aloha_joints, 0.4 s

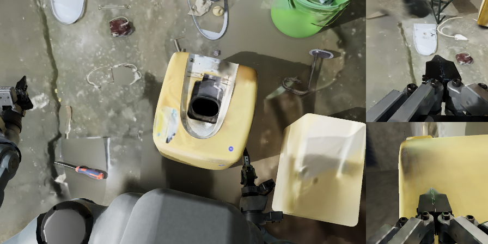R joints -80 33 -33 111 137 42 -44, 301 -150 280, 95 28 -17, -16 -5 -99, 0. L joints 149 -45 -85 -122 -72 -2 -7, 337 568 433, 88 24 -42, 26 -97 0, 0. Camera 104 17 1443, 20 5 -98, 23 -97 0
[2.603, -0.779, -1.483, -2.121, -1.261, -0.042, -0.130, 0.00, -1.401, 0.583, -0.578, 1.936, 2.387, 0.727, -0.775, 0.00]

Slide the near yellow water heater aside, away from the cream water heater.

[2.603, -0.779, -1.483, -2.121, -1.261, -0.042, -0.130, 0.00, -1.433, 0.609, -0.542, 1.947, 2.331, 0.698, -0.757, 0.00]
